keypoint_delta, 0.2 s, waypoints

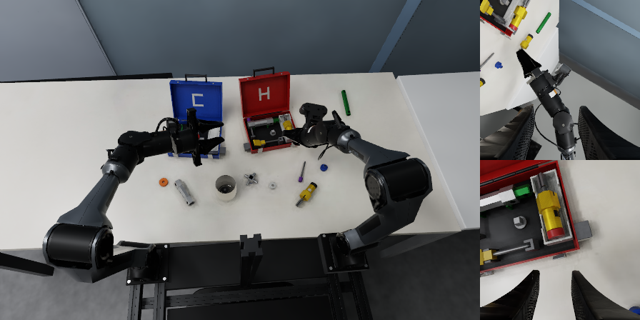R 204 824 514, -16 89 42, 98 20 -6, 31. L -58 666 440, 87 23 44, -2 -87 50, 41. Camera 922, 0 88 47, 100 0 0

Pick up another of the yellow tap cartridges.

R500492437522509497506510470 L500500500501504498500496502
